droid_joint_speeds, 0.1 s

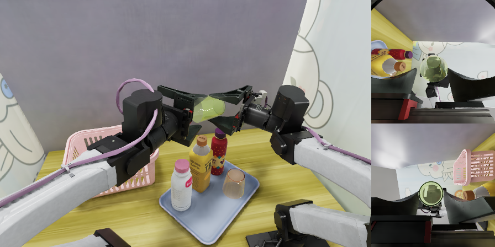R joints 3 49 27 27 -46 101, 253 -68 310, 65 76 7, -5 14 -99, 65. L joints -46 49 41 1 -7 -87, 232 -24 311, 78 -61 -12, 6 -12 99, 87. Camera -237 92 635, 79 -14 -60, -18 -98 0

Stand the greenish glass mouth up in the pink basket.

[0.00, 0.00, 0.00, 0.00, 0.00, 0.00, 0.73, 0.09, 0.05, -0.04, 0.10, 0.08, 0.01, 0.00]
